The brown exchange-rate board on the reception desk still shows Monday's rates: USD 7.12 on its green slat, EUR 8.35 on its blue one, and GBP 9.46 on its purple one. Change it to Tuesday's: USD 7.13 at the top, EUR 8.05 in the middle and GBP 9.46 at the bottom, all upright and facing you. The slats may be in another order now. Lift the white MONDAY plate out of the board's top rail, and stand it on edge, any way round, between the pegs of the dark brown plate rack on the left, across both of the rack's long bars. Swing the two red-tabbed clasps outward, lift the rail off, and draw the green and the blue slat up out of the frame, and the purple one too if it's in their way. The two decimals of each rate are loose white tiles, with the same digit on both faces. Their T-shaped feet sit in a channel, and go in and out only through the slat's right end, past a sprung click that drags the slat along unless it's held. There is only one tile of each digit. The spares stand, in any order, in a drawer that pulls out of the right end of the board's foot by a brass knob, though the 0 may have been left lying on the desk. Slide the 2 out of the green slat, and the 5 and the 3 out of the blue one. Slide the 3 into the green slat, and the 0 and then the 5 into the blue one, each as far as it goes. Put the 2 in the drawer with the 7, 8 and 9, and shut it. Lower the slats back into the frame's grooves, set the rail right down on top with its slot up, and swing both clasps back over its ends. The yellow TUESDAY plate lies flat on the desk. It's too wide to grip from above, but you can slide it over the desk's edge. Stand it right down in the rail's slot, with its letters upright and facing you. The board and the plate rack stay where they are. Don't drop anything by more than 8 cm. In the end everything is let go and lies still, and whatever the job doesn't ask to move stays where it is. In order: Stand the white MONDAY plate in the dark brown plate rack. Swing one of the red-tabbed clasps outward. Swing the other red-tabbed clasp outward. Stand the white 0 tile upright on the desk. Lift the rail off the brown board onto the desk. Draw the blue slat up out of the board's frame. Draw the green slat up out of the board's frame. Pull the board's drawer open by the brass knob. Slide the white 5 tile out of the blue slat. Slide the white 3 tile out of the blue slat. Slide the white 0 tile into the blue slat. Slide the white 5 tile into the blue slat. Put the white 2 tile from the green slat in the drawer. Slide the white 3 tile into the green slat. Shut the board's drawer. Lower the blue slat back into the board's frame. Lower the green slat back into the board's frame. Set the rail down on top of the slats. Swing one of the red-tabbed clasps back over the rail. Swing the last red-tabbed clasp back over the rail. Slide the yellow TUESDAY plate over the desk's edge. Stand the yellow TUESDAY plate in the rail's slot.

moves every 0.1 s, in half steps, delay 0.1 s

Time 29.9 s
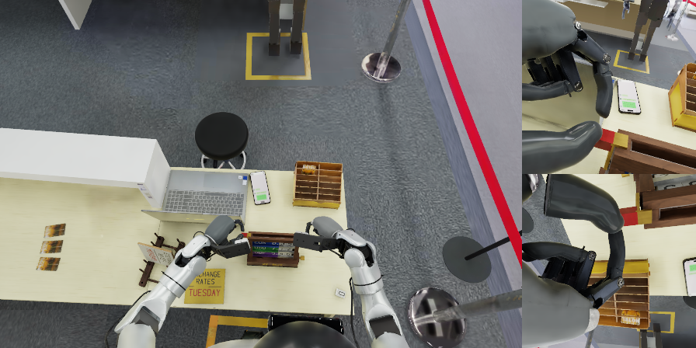C561 R543783348449586499509507599002e593771269 L488783350564576512486527405008e417763272

R496500502500498500496 L504496504502500496493
R498506500 L502502504502500498493
R498508500 L502504502
R498508500 L502504500
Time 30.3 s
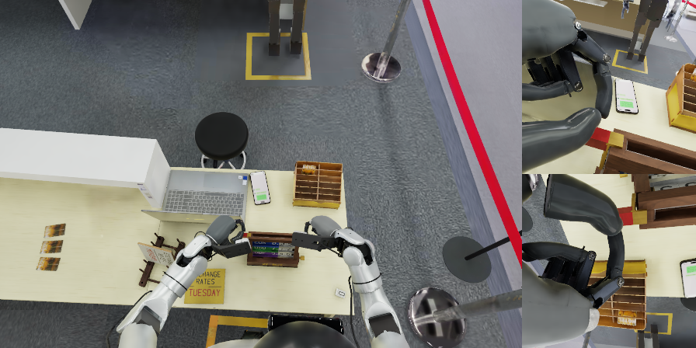C561 R542784348449586497507507600000e593770270 L489784351565575512486527405000e419763272

R498508498 L502504500502500498500
R500510498500498498500 L502506500
R500510498 L502508500
R500508500 L504506498
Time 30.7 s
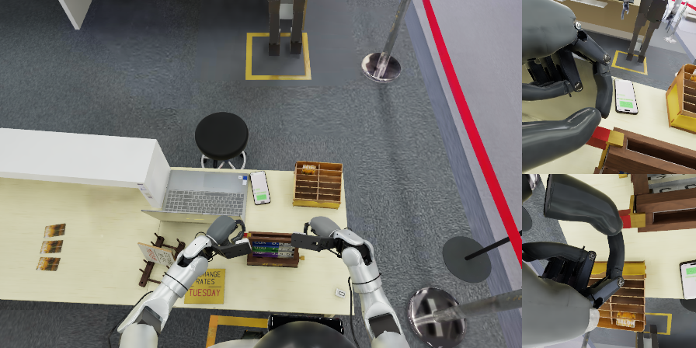C561 R542785348450586497506507600000e593770270 L490785351566574512487528405000e419764272

R498508500 L504506498500500498500
R500510500 L504506500
R500508498e510496503 L502504500
R500504498e510496503
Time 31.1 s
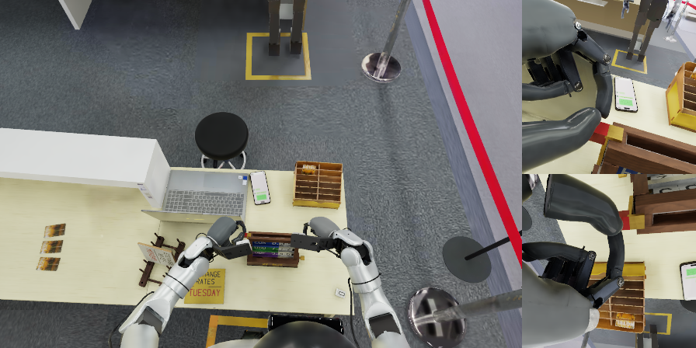C561 R542786348450586497506507600000e593770270 L490786351566574512487527405000e420764272

hold
hold
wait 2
R502504500498498500500 L500504500
R500512500 L502510500
